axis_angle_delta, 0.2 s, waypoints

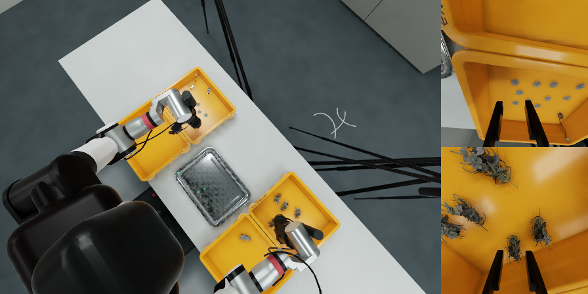R 378 -350 43, 8 -5 -100, -51 -86 0, 36. L 384 306 83, -9 -2 -100, -18 98 0, 31. Camera 301 -21 1019, 12 14 -98, 78 -63 0

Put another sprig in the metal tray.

right position: 0.0 0.1 -1.4; rotation: -0.16 0.03 0.99 0.2; gripper: 3.6
left position: -0.1 0.0 -0.1; gripper: 3.2
